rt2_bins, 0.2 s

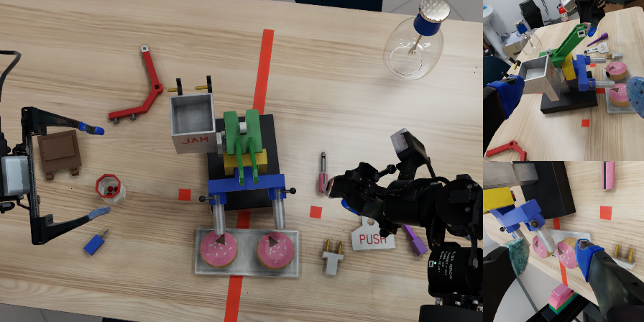R 289 -135 118, 20 68 -70, -13 -69 -71, 40. L 250 172 234, 25 -96 -14, -93 -20 -30, 91. Camera 60 -25 895, 32 4 -95, 12 -99 0

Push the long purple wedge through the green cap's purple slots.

0 123 111 120 106 114 142 145 128 128 128 128 128 128 0
